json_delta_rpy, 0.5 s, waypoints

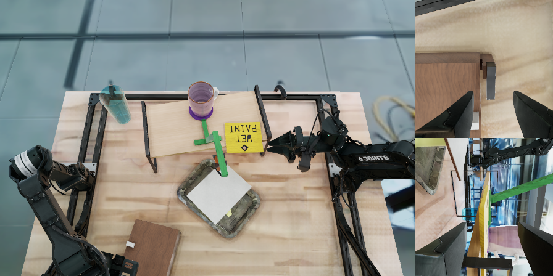R 86 -190 162, -4 100 -9, -1 9 100, 44. L -269 293 134, 1 1 -100, 22 98 1, 33. Camera -312 4 1072, 43 1 -91, 1 -100 -1

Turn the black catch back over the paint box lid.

{"right": {"position": {"x": -0.1, "y": 0.0, "z": 0.0}, "rotation": {"roll": 0.0, "pitch": -0.1, "yaw": 0.0}}, "left": {"position": {"x": -0.4, "y": 0.4, "z": -24.0}, "rotation": {"roll": 0.0, "pitch": 0.1, "yaw": 0.1}, "grip": 0.37}}
